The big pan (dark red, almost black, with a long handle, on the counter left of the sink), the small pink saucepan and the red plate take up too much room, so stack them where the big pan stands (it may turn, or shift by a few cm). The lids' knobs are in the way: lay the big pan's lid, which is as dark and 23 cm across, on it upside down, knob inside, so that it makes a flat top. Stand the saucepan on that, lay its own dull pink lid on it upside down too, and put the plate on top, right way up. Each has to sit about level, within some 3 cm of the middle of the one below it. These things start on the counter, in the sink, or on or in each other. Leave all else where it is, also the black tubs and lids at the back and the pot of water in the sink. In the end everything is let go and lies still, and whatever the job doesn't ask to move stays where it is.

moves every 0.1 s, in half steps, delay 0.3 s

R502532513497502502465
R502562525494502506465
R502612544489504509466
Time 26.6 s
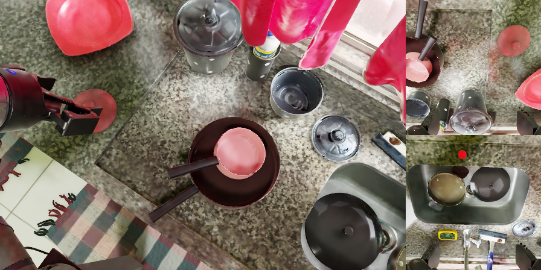C574 R606633206525588540415500553088 L455634304525589538416500555088

R505634552486506512483
R505654562484506513500
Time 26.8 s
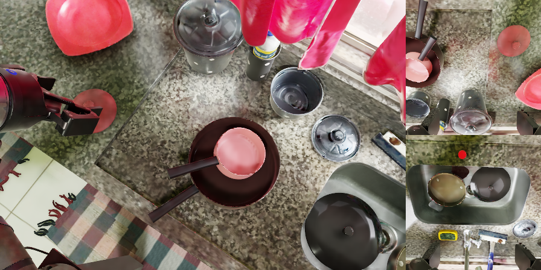C574 R606636207524589539415500553078 L455634304525589538416500555088

R506654561484506513500
R505656562484506513500
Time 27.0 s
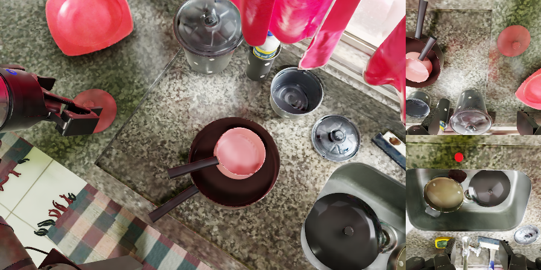C574 R607646211522591535416500554053 L455634304525589538416500555088

R505656562484508513500
R503656563484508513500
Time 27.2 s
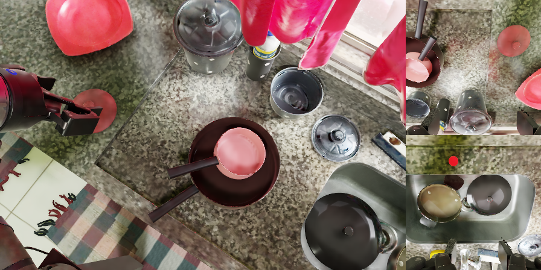C574 R607660217519593530417499556052 L455634304525589538416500555088

R505654562486508512500
R503656563485506510500
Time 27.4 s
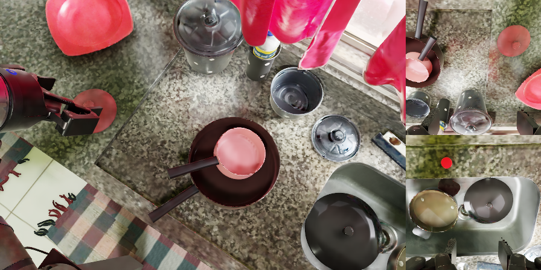C574 R608670221517595527418499557052 L455634304525589538416500555088

R502656561485508510500
R500656562485506510500
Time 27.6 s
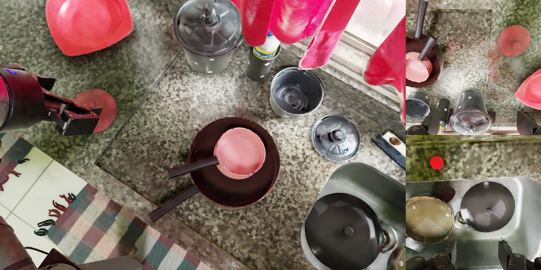C574 R608688228513597521420498560052 L455634304525589538416500555088

R503654563487508509500
R504654564488506508500
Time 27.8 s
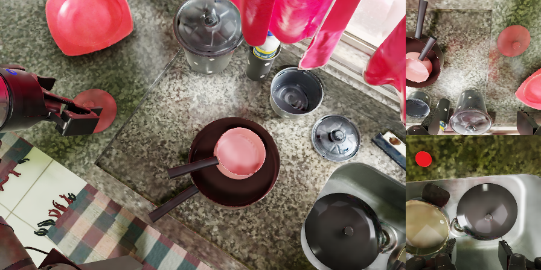C574 R609702233510598516421498561052 L455634304525589538416500555088

R505654562488508508500
R503650560489506509500
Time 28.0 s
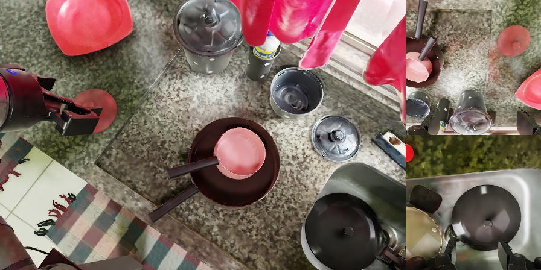C574 R609716239507599511423499563052 L455634304525589538416500555088

R503648560489506509500
R501620549492504505500
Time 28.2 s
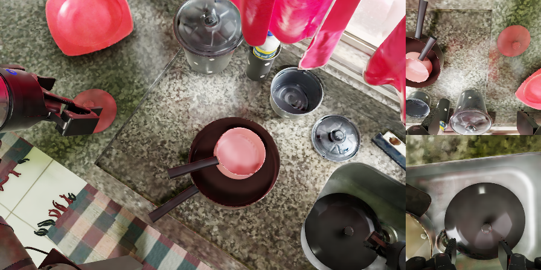C574 R609730245505600507424499565052 L455634304525589538416500555088

R501592538493504504500
R500544519
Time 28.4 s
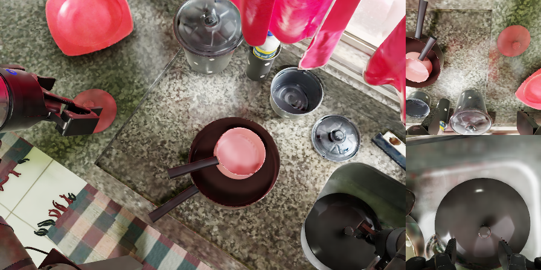C574 R610744250502600504425499567052 L455634304525589538416500555088

R501520509
R500500500
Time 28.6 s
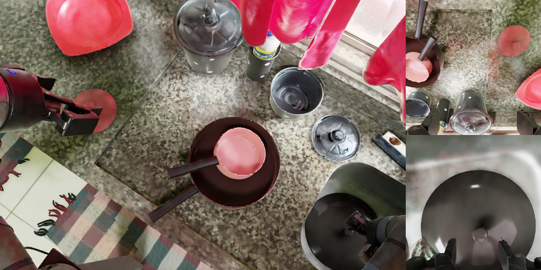C574 R610754255501600501426500568052 L455634304525589538416500555088

hold
hold
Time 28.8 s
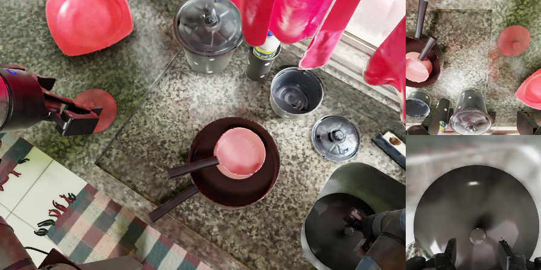C574 R610758256500600500427500568052 L455634304525589538416500555088

R498526501
R497550502
R497570502
R497568502
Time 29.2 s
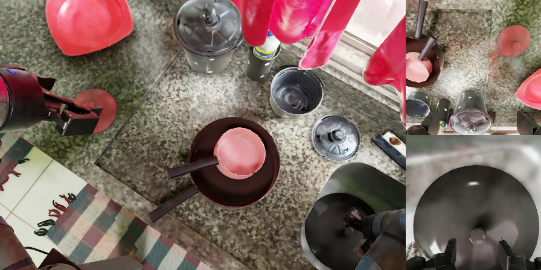C574 R610758256500600500427500568052 L455634304525589538416500555088

R498554501
R498540501
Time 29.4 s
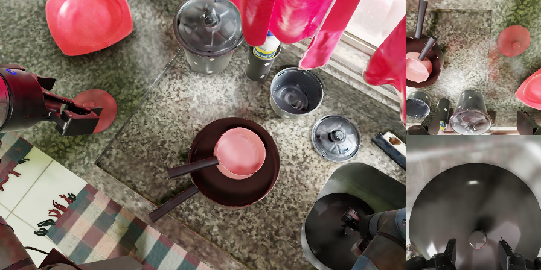C574 R610764256500600500427500568052 L455634304525589538416500555088

R500518500500500500460
R500508500500500500460
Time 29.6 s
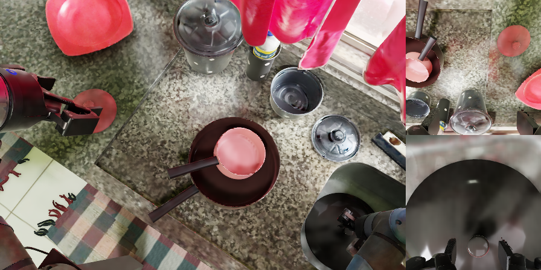C574 R609768256500600500427500568052 L455634304525589538416500555088

R500498500500500500460
R500498500500500500467
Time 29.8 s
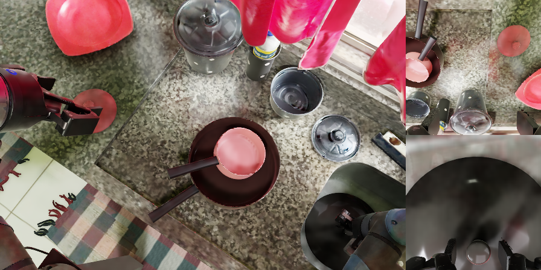C574 R609773256500600500427500568052 L455634304525589538416500555088

R500498500500500500473
R500498500500500500473
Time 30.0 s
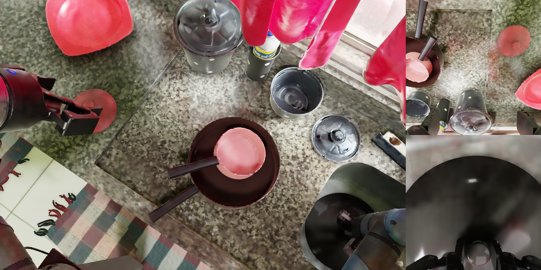C574 R609773256500600500427500568030 L455634304525589538416500555088

R500498500500500500473
hold
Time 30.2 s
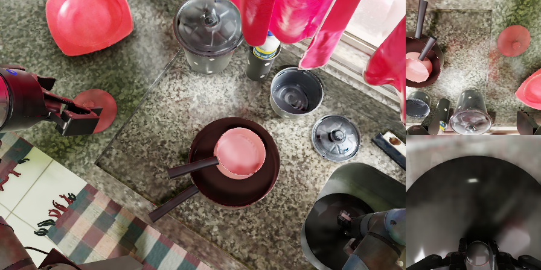C574 R609773256500600500427500568027 L455634304525589538416500555088

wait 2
R500468500 L528502517498518504460
R500436500 L557504536497538509460
R502384499502508496490 L603504562494568516460
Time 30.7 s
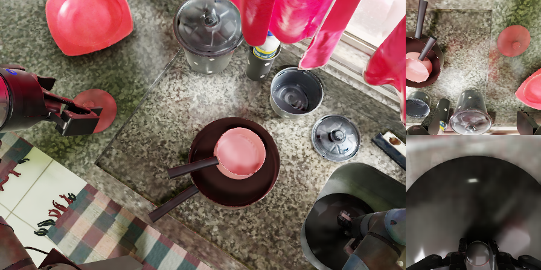C574 R609773256500600500427500568027 L455634304525589538416500555088

R502358496503518493490 L625506574493584522470
R503336491506532487490 L644508580489596524486
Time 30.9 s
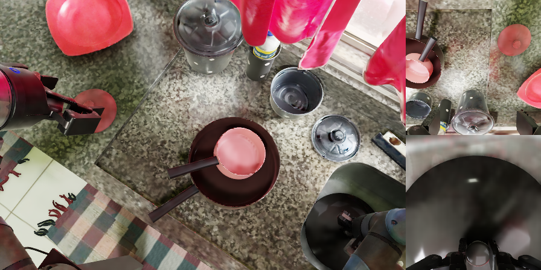C574 R609770256500600500427500568027 L457634305526590536420499559079

R502338489506540484490 L645510575490596525493
R484340498513546484490 L645510565491596523500
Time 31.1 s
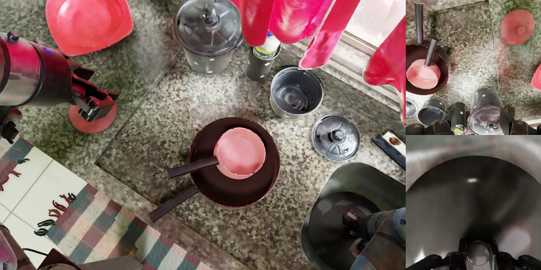C574 R609760256501600500429500570027 L467635311528592528435497576050

R467344512519546490490 L645512553491594523500
R437358534532540498490 L620510534492576517500
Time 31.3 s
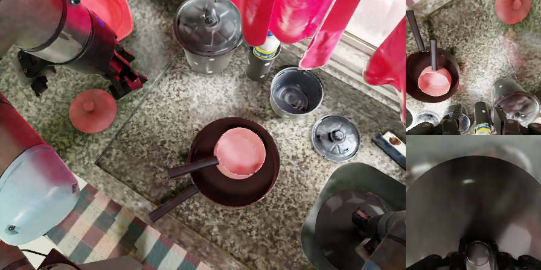C574 R610745255505600502436502577027 L480636318527595517460495592040

R418372549538532504490 L596508518494558513500
R397390565544524509490 L548504504497528507500
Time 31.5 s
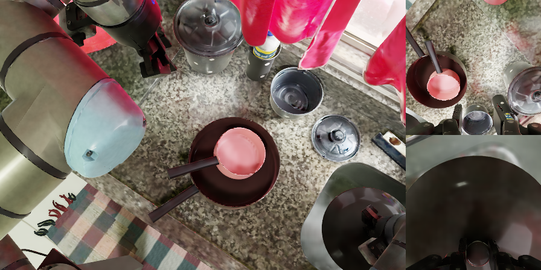C574 R608730255510599505448501586027 L493637324524597506490496599040

R389400571548522511490 L523502502499512503500
R381412578550518515490
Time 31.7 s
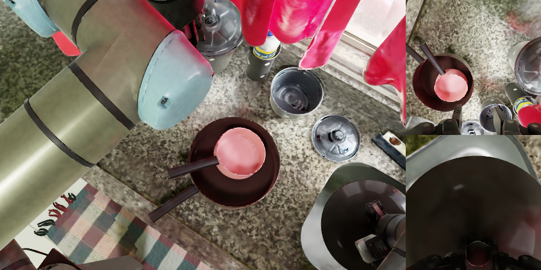C574 R603717258512598514460492591027 L503638327519598498514499599040

R378418580553514515490
R374426585553512515490
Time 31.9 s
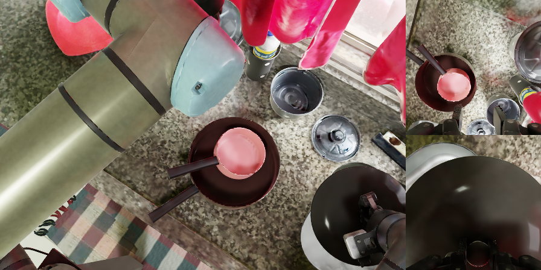C574 R593707264511596526467478592027 L508638327516599496522500597040

R372430586556512513490
R372438589558514512490
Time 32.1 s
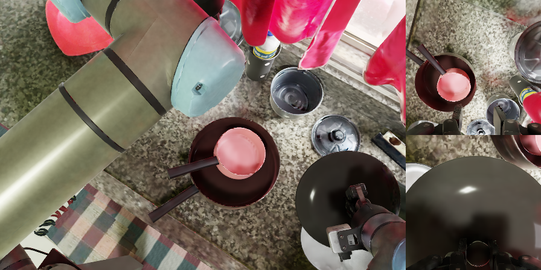C574 R585701269509592538472466590027 L508638327517599496522500597040

R372442589558514512490
R371448592560514511490
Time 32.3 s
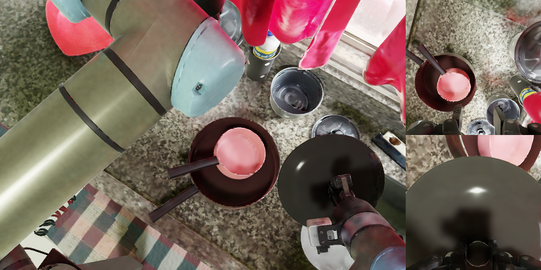C574 R574694277507585552477450584027 L508638327517599496522500597040

R371450592561516510490
R372454593563516509490
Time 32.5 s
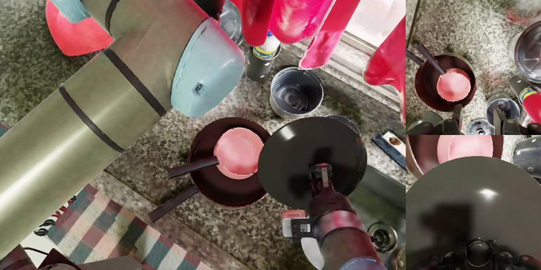C574 R560687287506571570484431571027 L508638327517599496522500597040

R371456594565518508490
R375462594563518504490
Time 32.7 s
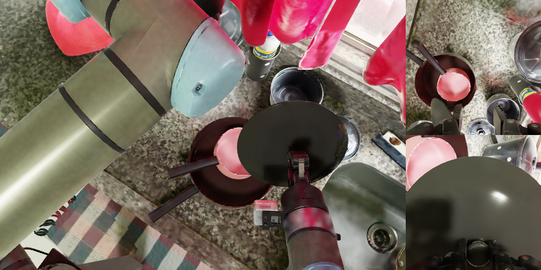C574 R548682295508557582490419557027 L508638327517599496522500597040

R376468591563518504490
R401476572548514504490
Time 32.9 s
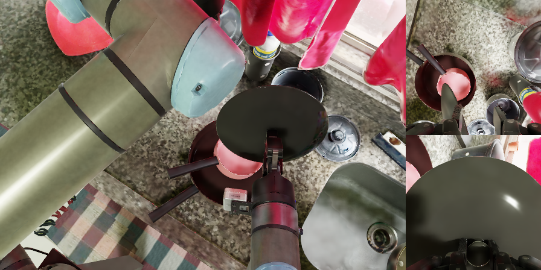C574 R536677304511540591495409540027 L508638327517599496522500597040

R422484556538512504490
R464492529518506502490
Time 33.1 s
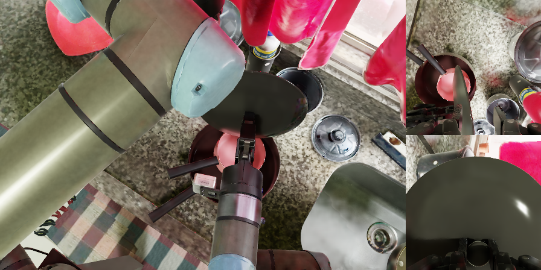C574 R525674312516521596498402521027 L508638327517599496522500597040

R484498513509502499490
hold
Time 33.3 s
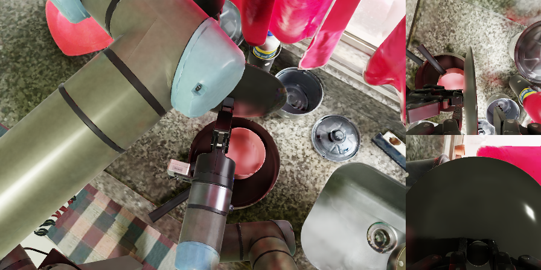C574 R516671319520506598500400506027 L508638327517599496522500597040

hold
hold
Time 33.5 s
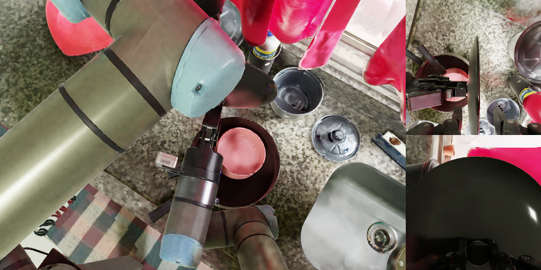C574 R513671321522500598500400500027 L508638327517599496522500597040

hold
L503526498500500500492
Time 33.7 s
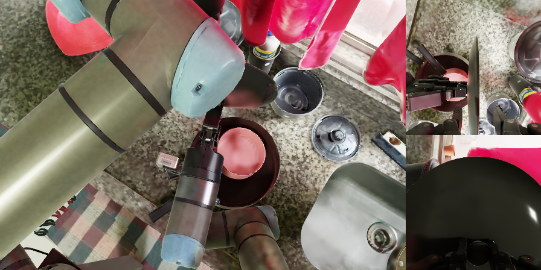C574 R513671321522500598500400500027 L508638327517599496522500597040

L507552496500500500492
L510568493500500500492
L510564493
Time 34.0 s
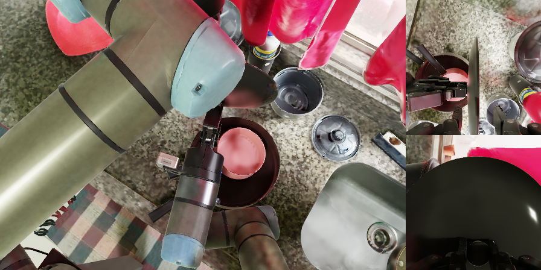C574 R513671321522500598500400500027 L508638327517599496522500597040

L507538496500500500468
L502516499500500500468
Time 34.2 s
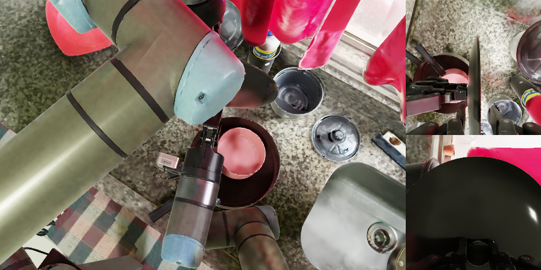C574 R513671321522500598500400500027 L509644327517599496522500597032

L500498500500500500469
L500498500500500500485
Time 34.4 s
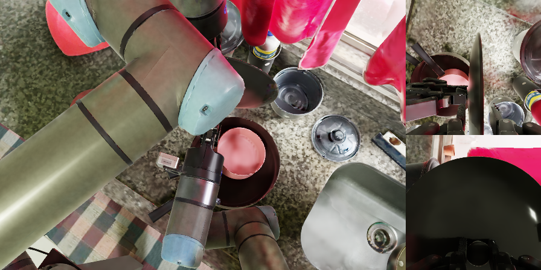C574 R513671321522500598500400500027 L510649326517599496523500597031

L501498502500500500486
L501498502500500500486
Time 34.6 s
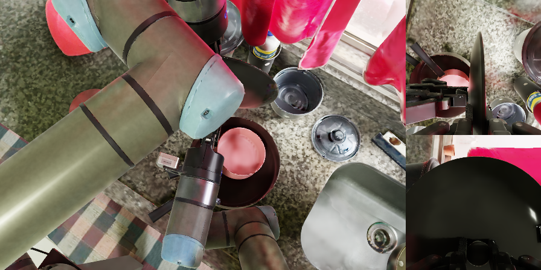C574 R513671321522500598500400500027 L510650326517599496523500597014

L501500502500500500486
hold
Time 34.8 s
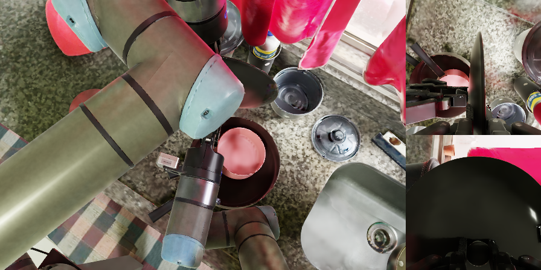C574 R513671321522500598500400500027 L510650326517599496523500597014

hold
R499502498500500500521
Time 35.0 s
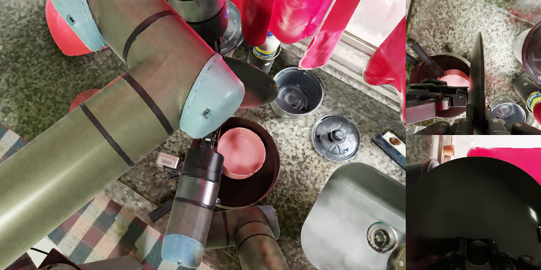C574 R513671321522500598500400500027 L510650326516599496523500597014

R499502498500500500521
R491502468498500501521
R484504436497500502513 L499500498500500500488
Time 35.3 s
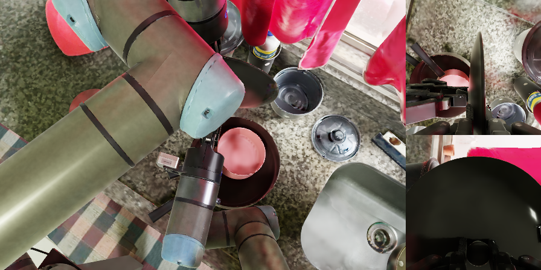C574 R513671321522500598500400500027 L510650326516599496523500597014

R496532424466502513489 L472494516506516501488
R515560435435502526489 L448488534511534502488
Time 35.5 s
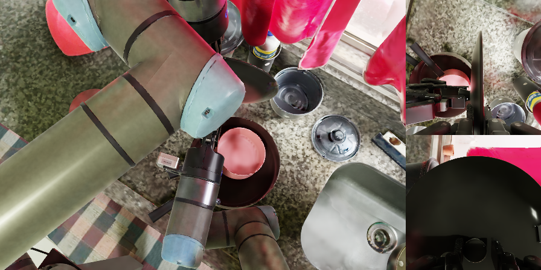C574 R513671321522500598500400500042 L510650326517599496523500597013

R531580456412504534489 L416490548519560500490
R535578470410504535500 L410494545522574497490
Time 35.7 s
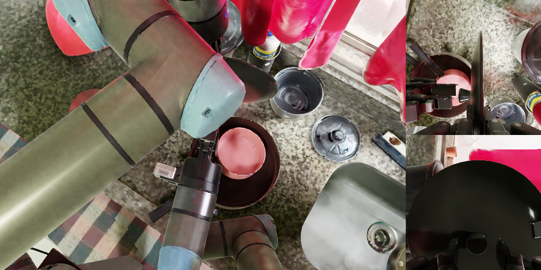C574 R511672315522503597501400503048 L510650326517599497524499597013

R535578473410504535500 L407508533523584492490
R535576465409502536500 L414514523521584489490
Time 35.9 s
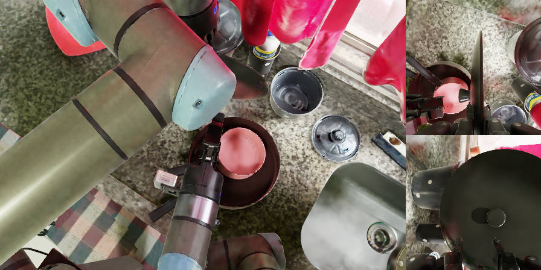C574 R513679309522527594509404526037 L504649330515599498536496593013

R532572458409502536500 L426522508518584483490
R530568454409502536500 L432524502518584483490
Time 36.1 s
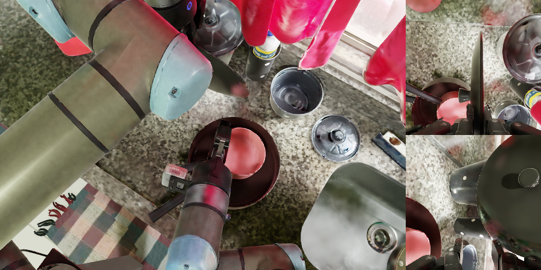C574 R516686307518555581520417552037 L496649334517599502557489581013

R529566450412504534500 L435532492515584483490
R528566448414504533500 L439534490514584481490
